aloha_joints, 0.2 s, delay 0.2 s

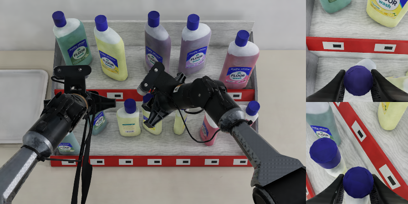R joints 26 115 -93 34 43 -52, 438 -2 176, 33 54 -77, 85 -53 0, 30. L joints -24 99 -76 20 41 -36, 430 163 197, 57 1 -82, 2 -100 0, 30. Camera 5 -6 967, 48 0 -88, -1 -100 0
[-0.422, 1.735, -1.334, 0.342, 0.720, -0.623, 0.30, 0.446, 2.004, -1.623, 0.585, 0.744, -0.905, 0.30]

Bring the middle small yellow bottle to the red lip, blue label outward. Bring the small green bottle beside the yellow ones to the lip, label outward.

[-0.398, 1.673, -1.310, 0.235, 0.682, -0.420, 0.00, 0.437, 1.972, -1.643, 0.611, 0.794, -0.977, 0.00]
